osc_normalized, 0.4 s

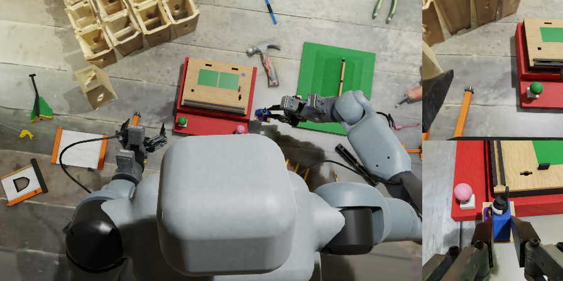R 339 -178 125, 15 68 -71, 98 -21 0, 19. L 300 199 236, 80 -14 -59, -16 -99 3, 101. Camera 13 18 1544, 17 -1 -99, -3 -100 0

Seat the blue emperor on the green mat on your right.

[0.455, 0.391, 0.224, -0.006, -0.014, 0.032, 1.00, 0.000, 0.000, 0.000, 0.000, 0.000, 0.000, -1.00]
